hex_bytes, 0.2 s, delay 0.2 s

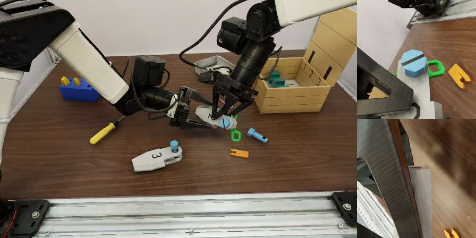R 94 359 420, -46 82 -34, 64 57 52, 40. L 66 369 429, 93 17 -31, -31 82 -48, 49. Camera 454, -2 66 75, 100 3 0

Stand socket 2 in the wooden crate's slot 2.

8008067FA800800800883800800800800800800F04
